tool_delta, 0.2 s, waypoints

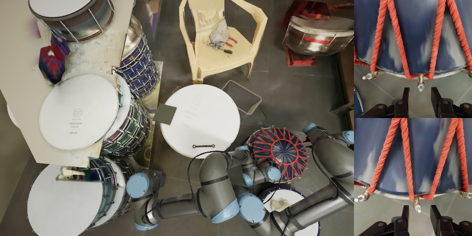R 855 1275 198, -15 99 4, -28 -8 96, 34. L 458 1273 32, 7 99 13, 46 8 -88, 34. Camera 1541, -8 94 32, 100 8 0

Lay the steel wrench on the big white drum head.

R501502481500500500499 L504498482500501500501
